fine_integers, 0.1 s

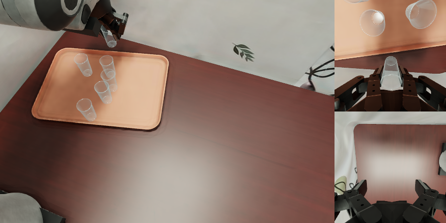R 328 -309 316, 0 0 -100, -100 -1 0, 85. L 469 327 61, 29 2 -96, -9 100 0, 28. Camera 89 29 494, 45 18 -88, 35 -94 -1
32779,-30852,31646,-22316,22060,5,8493,46867,32722,6128,-1240,28426,150,2766

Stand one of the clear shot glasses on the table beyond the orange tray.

32776,-30854,31643,-22317,22061,6,8494,47801,32848,4154,-1160,28417,237,2768
